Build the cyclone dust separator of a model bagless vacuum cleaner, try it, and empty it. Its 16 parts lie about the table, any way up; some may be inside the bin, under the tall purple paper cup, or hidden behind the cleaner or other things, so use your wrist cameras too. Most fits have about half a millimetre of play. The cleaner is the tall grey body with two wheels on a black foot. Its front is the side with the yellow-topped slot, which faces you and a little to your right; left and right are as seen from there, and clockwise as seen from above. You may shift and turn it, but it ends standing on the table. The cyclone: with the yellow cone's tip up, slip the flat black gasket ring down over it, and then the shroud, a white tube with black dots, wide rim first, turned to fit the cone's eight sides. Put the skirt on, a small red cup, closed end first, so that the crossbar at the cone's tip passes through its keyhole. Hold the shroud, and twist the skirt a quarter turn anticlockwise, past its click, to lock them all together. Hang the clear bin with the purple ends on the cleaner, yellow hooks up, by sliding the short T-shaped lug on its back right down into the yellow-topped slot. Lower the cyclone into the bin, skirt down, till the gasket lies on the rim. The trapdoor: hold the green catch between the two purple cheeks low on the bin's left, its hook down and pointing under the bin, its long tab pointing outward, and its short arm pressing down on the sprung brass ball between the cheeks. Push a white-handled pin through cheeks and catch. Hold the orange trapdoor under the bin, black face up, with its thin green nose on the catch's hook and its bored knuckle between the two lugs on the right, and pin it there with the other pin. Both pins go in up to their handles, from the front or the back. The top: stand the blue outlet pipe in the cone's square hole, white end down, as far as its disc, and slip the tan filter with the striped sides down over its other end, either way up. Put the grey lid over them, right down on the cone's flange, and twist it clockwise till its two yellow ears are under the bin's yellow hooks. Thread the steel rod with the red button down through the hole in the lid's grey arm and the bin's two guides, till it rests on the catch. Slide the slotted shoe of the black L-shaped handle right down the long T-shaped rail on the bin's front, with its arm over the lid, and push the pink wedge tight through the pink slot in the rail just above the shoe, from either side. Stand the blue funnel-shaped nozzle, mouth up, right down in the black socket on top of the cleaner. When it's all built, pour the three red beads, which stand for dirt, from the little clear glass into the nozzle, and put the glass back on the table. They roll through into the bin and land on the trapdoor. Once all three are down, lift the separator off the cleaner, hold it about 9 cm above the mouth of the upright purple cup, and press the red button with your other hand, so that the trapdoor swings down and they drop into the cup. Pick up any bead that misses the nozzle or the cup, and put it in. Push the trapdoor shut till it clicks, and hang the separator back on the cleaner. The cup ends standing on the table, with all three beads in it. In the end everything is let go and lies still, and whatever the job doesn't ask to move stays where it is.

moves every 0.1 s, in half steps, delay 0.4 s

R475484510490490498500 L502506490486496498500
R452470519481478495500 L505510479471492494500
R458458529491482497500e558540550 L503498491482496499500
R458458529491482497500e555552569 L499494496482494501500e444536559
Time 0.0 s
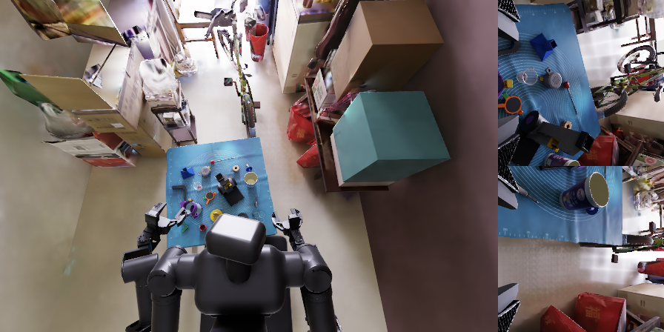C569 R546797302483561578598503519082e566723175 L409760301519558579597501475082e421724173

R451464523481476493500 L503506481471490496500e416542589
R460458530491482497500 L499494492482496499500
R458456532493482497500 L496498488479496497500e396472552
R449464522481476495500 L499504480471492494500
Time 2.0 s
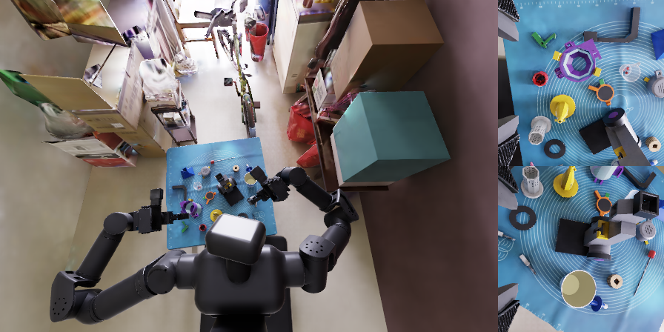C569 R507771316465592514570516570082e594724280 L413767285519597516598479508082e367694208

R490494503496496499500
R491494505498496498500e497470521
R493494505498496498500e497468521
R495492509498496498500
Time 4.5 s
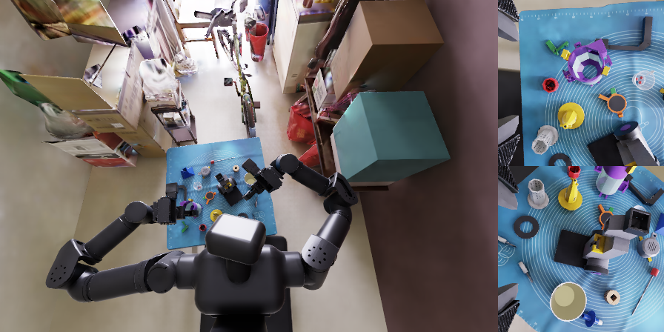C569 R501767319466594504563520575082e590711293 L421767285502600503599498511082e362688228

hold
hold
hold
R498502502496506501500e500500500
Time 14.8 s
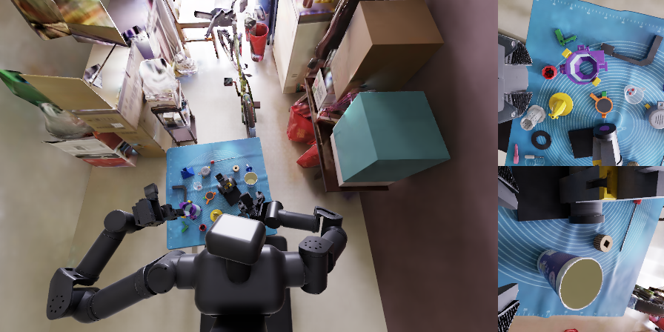C569 R499812324484574566588481543082e589737268 L414760285517598509589481541000e366692209

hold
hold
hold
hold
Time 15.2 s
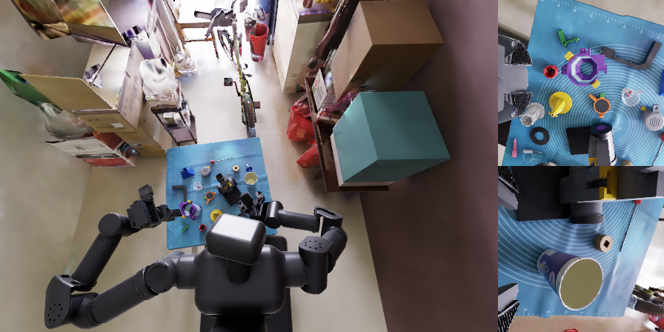C569 R499812324484574566588481543082e589737268 L413757285518598510588480543000e367690206

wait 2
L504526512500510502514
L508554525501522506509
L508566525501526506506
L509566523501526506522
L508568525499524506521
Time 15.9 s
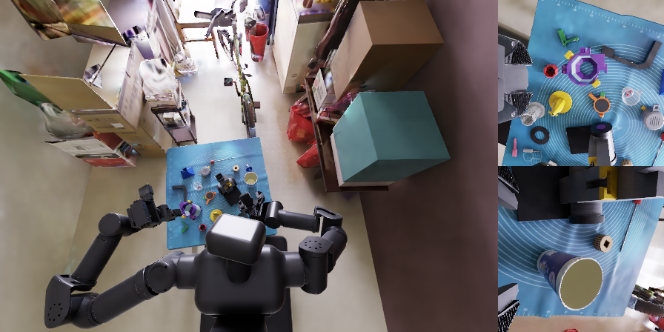C569 R499812324484574566588481543082e589737268 L414758286518598510588479542001e367690208

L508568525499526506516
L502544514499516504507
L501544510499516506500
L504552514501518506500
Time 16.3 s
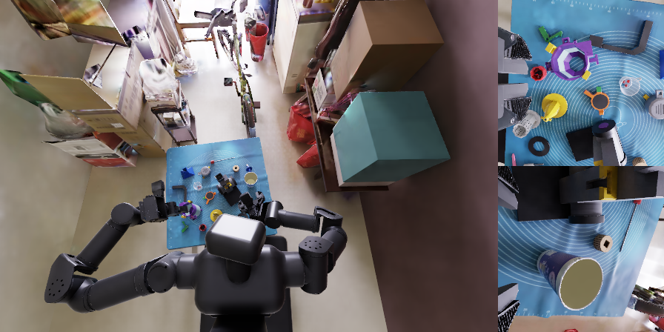C569 R499812324484574566588481543082e589737268 L416770292516598509595482526016e363689220

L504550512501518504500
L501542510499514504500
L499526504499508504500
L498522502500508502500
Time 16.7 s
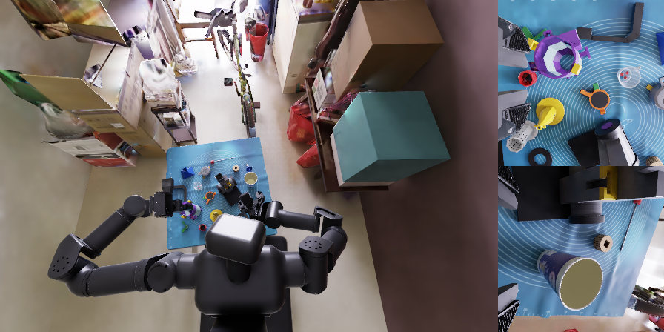C569 R499812324484574566588481543082e589737268 L417780296514599507598485512027e362687233

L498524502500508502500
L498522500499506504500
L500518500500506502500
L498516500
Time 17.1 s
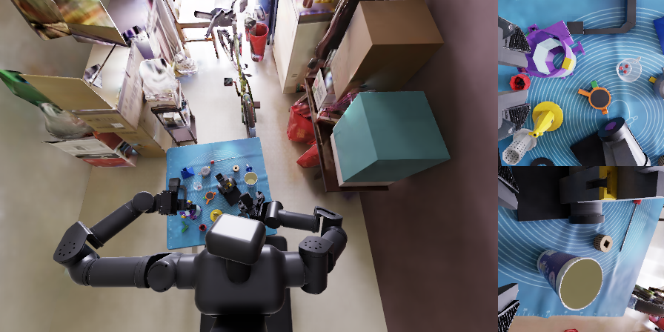C569 R499812324484574566588481543082e589737268 L418787298513599507599487503027e362686241

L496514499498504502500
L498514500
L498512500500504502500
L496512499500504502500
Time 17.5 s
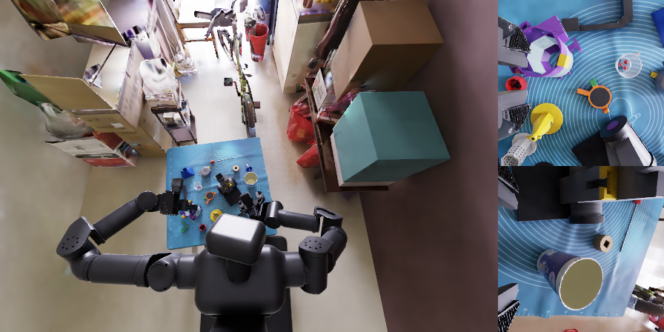C569 R499812324484574566588481543082e589737268 L419791299512599507599488499027e363686245

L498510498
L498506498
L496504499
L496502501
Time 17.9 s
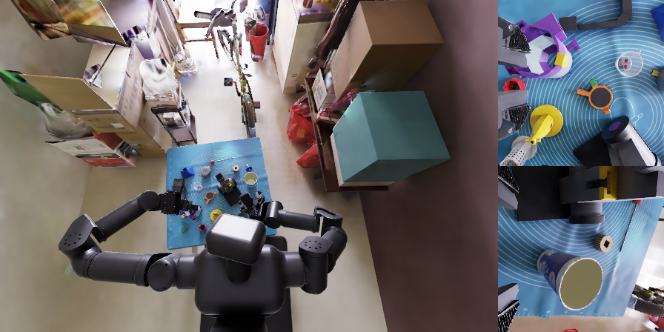C569 R499812324484574566588481543082e589737268 L419793299512599506599488496027e363686247

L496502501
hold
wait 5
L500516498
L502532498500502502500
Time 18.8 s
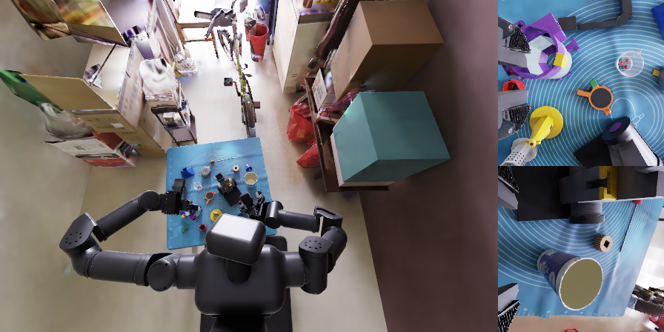C569 R499812324483574566588481543082e589737268 L419794299511599506599489496027e363686248

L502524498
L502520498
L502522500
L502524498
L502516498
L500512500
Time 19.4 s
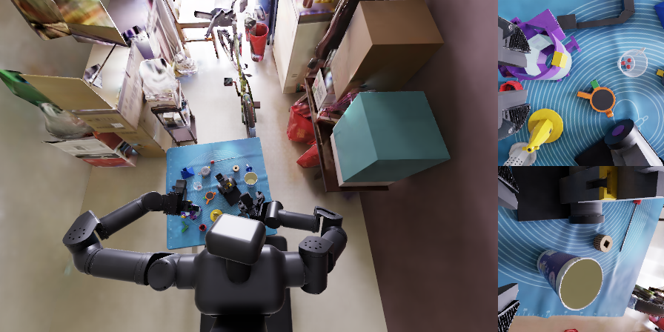C569 R499812324483574566588481543082e589737268 L419798299511599506599490494027e364687250

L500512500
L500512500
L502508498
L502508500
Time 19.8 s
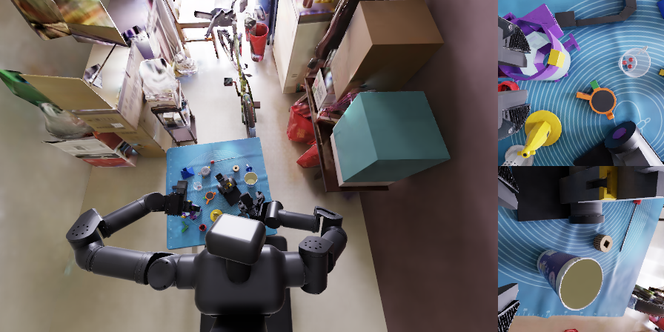C569 R499812324483574566588481543082e589737268 L419802299510599506599490494027e364688252

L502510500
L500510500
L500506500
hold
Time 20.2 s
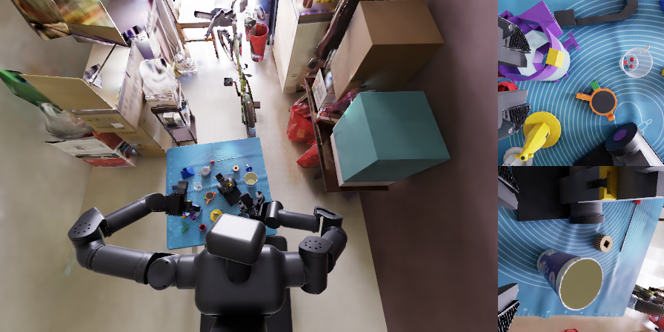C569 R499812324483574566588481543082e589737268 L419804299510599506599490495027e365688253

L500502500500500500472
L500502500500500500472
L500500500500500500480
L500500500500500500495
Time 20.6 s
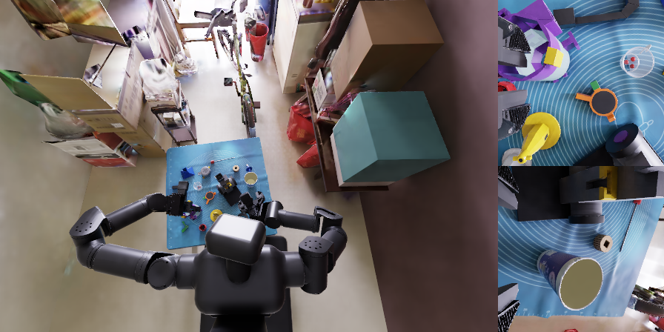C569 R499812324483574566588481543082e589737268 L419805299510599506599490494027e365688254

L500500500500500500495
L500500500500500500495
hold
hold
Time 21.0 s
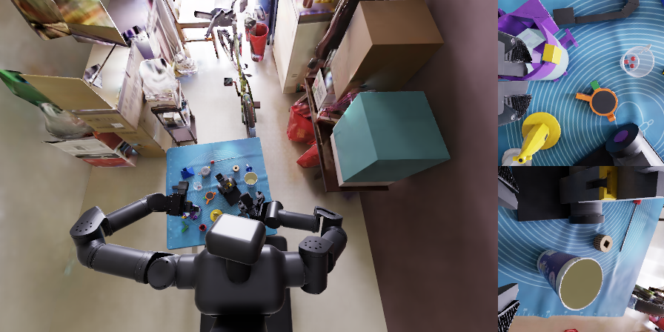C569 R499812324483574566588481543082e589737268 L419805299510599506599490494005e365688254

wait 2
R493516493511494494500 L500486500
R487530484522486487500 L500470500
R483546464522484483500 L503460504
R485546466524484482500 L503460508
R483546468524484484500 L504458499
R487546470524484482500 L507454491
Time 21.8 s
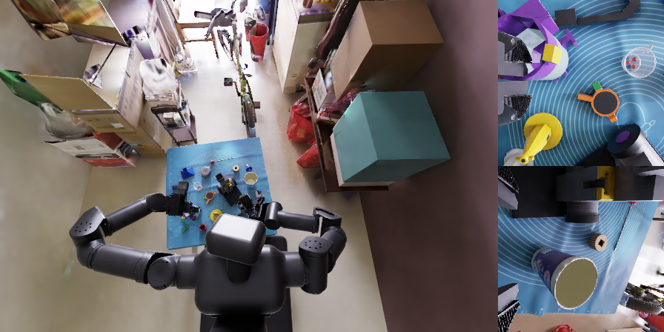C569 R498812324483569570586476544082e588739268 L419804298510599505599490494005e365688253

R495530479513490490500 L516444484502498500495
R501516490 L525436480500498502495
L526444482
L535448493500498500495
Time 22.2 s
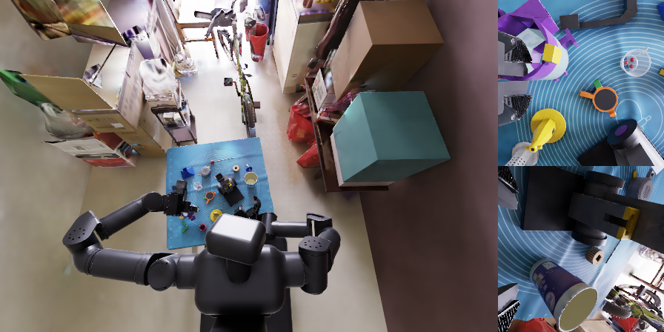C569 R495820319482557580577457548082e582743265 L419797297510599505599490494005e364687249

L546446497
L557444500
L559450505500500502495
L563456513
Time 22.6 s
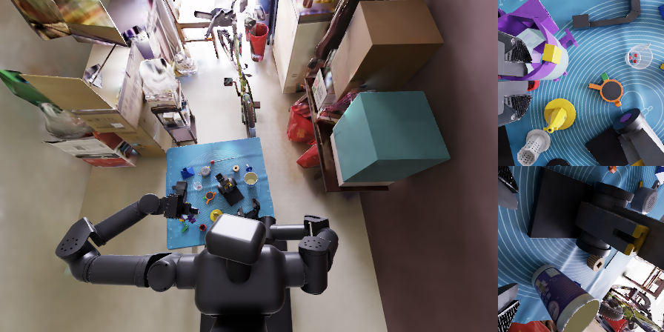C569 R494823317481555582574454548082e580745264 L423786293508600504600492496005e363686244

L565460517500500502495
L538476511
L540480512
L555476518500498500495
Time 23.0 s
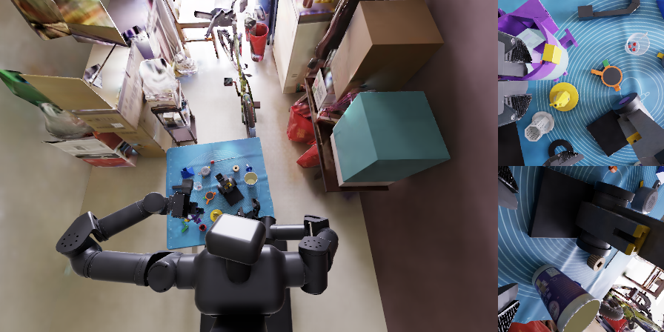C569 R494823317481555582574454548082e580745264 L434776292507600503600493497005e364685249

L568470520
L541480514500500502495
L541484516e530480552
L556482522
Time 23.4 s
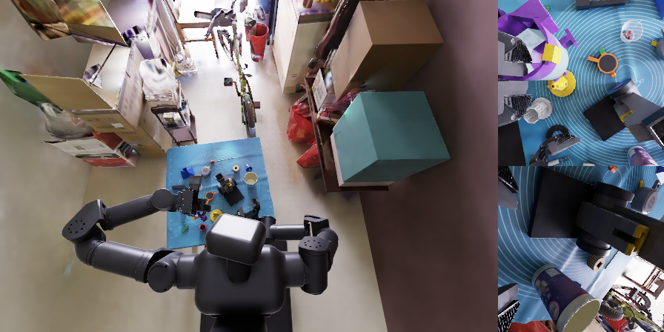C569 R494823317481555582574454548082e580745264 L444771295506600503600494498005e367682260

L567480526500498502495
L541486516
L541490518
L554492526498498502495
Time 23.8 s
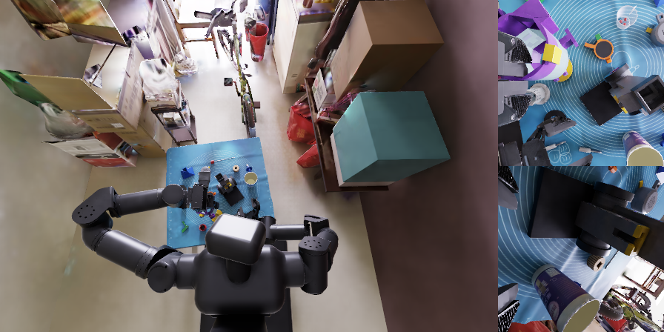C569 R494823317481555582574454548082e580745264 L454768298505600502600495499005e373679272

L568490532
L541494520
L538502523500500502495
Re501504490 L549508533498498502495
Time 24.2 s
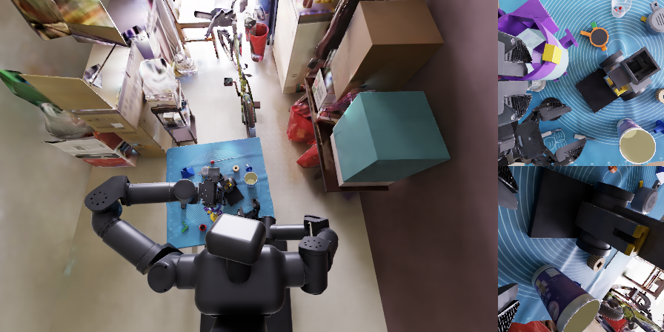C569 R494823317481555582574454548082e580745264 L464765302504600502600496500005e381676283

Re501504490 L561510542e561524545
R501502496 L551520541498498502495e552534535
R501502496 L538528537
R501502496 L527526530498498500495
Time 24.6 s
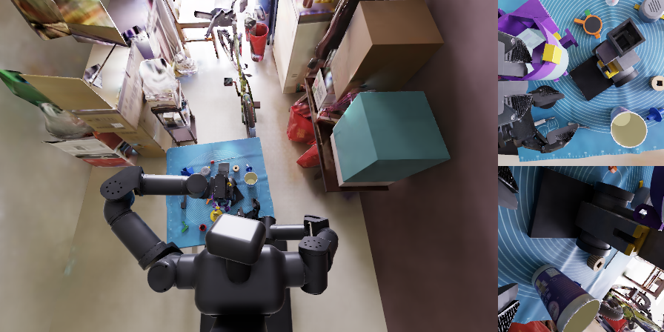C569 R494823317481554582574454548082e580745264 L474765308502600501600498500005e391676293

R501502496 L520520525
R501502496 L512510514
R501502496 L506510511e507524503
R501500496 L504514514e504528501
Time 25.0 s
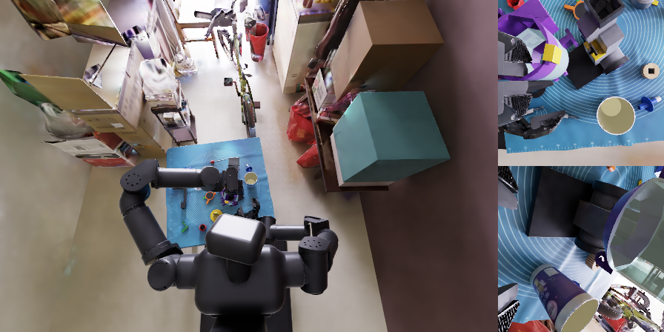C569 R494823318481554582574454548082e580745263 L483770315501600500600499502005e401681300

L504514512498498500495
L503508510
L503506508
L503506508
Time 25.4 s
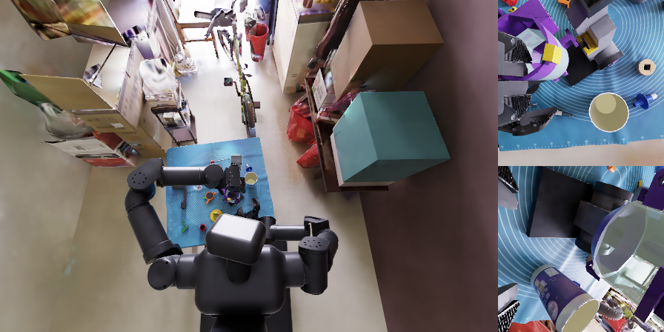C569 R494823317481554582574454548082e580745263 L485773319501600500600499502005e404683301

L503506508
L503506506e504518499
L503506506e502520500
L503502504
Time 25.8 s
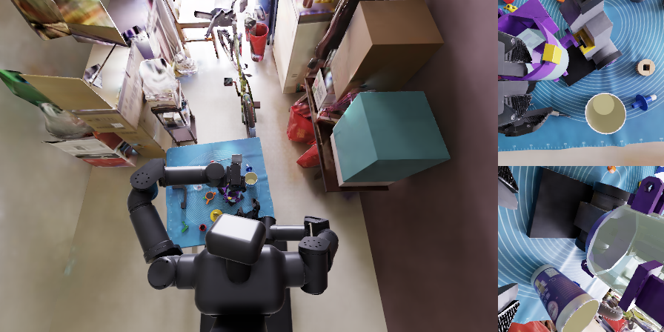C569 R494823317481555582574454548082e580745263 L486775321501600499600500503005e405686302

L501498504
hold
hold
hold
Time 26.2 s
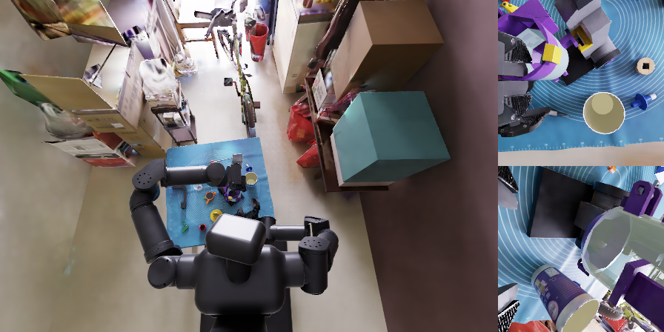C569 R494823317481555582574454548082e580745263 L486777322501600499600500503005e406688302

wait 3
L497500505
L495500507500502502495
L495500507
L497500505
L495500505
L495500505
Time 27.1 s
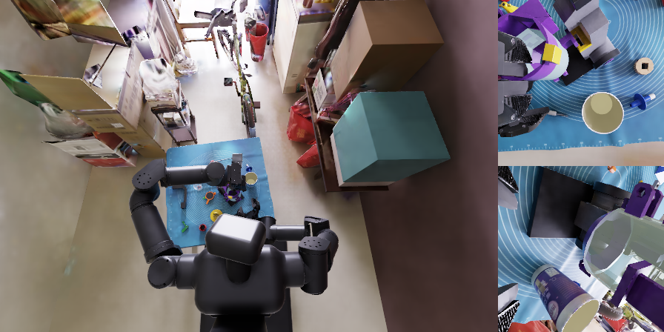C569 R494823317481555582574454548082e580745263 L486777322500600499600500503005e406689302

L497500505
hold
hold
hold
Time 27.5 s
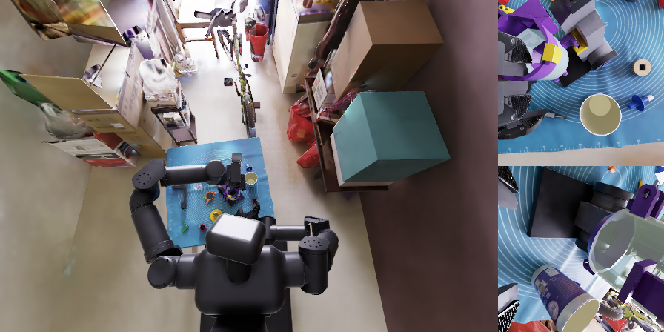C569 R494823317481555582574454548082e580745263 L485777323500600499600500502005e406688302

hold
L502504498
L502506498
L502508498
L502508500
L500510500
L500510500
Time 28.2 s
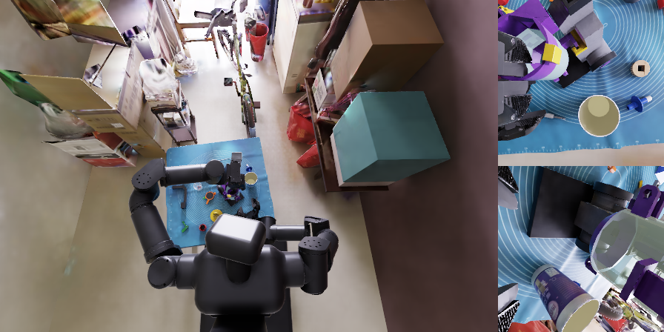C569 R494823317481555582574454548082e580745263 L484777324500600499600500502005e406688302

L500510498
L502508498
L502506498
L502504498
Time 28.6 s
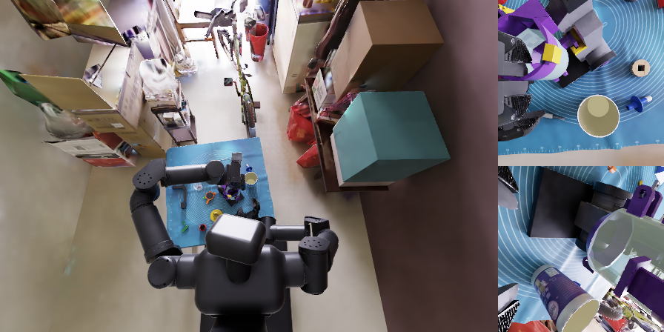C569 R494823317481555582574454548082e580745263 L484778324500600499600500502005e406689302

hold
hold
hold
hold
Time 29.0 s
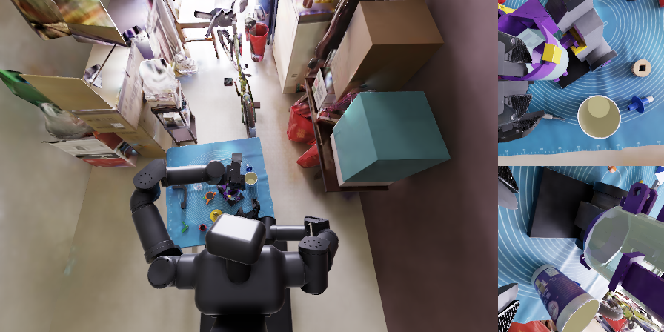C569 R494823317481555582574454548082e580745263 L485780324500600499600500502005e406689302

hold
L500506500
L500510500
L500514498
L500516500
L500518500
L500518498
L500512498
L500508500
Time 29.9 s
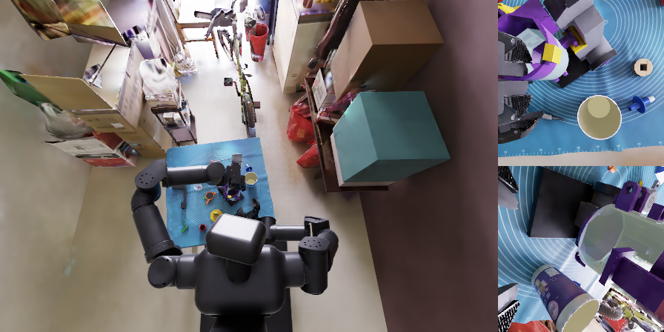C569 R494823317481555582574454548082e580745263 L485782324500600499600500502005e407690302

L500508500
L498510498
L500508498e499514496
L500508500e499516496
